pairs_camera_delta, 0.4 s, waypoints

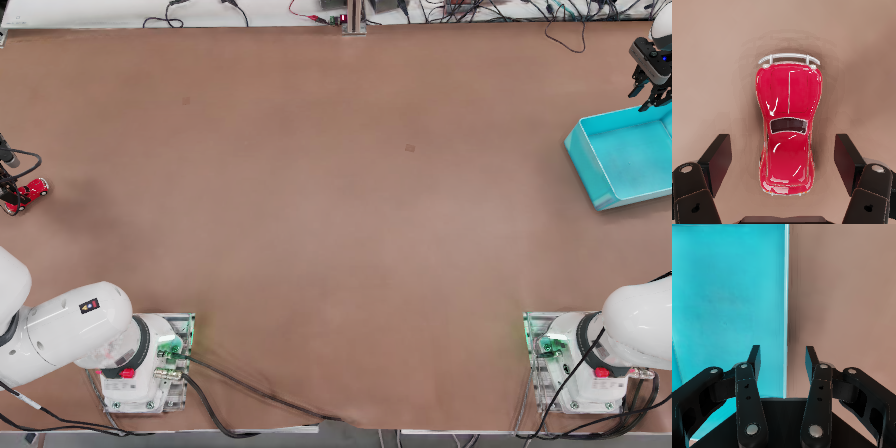R 793 -323 1054, 4 44 90, -23 -87 44, 46. L -870 -88 1111, 2 33 94, 67 70 -26, 74. Camera 1036, -2 -33 -94

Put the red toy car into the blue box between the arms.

R: position x=+3 y=+16 z=+43 rotation rx=+0.7 ry=+0.3 rz=+0.0 grip=-1 | L: position x=+2 y=+8 z=+14 rotation rx=+0.0 ry=-0.1 rz=-0.1 grip=+1
